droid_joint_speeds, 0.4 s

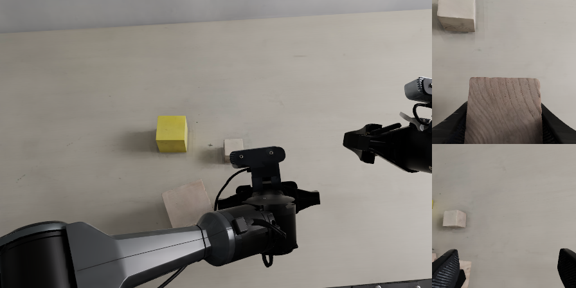R joints -2 57 -42 24 49 -10, 246 -250 214, 54 29 -79, 1 -94 -34, 85. L joints -76 115 -78 31 46 -93, 211 -92 91, 47 -13 -87, -1 -99 15, 49. Camera 5 12 705, 45 -2 -89, -5 -100 0

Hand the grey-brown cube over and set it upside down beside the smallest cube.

[-0.04, -0.02, -0.03, 0.35, 0.19, -0.23, 0.14, 0.50, -0.65, 0.43, -1.36, -0.38, 0.55, 0.93]
